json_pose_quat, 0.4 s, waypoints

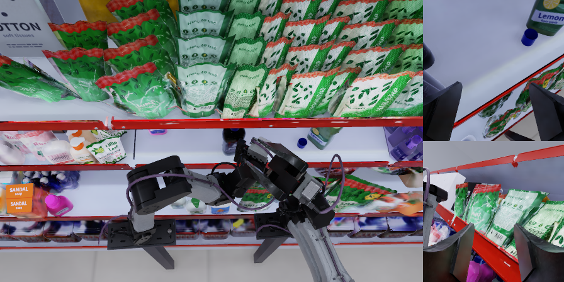R 88 -96 393, 17 66 73, 65 -64 42, 52. L 207 -166 89, 76 -58 -29, -59 -81 8, 86. Camera -232 28 1178, 42 -3 -91, -7 -100 0
{"right": {"position": [0.088, -0.096, 0.393], "rotation": [0.297, -0.201, -0.304, -0.883], "gripper": 0.052}, "left": {"position": [0.207, -0.166, 0.089], "rotation": [0.214, 0.769, -0.227, 0.558], "gripper": 0.086}}

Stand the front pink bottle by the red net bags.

{"right": {"rotation": [0.297, -0.202, -0.304, -0.882]}, "left": {"position": [0.210, -0.018, 0.096], "rotation": [0.085, 0.765, -0.076, 0.633], "gripper": 0.087}}
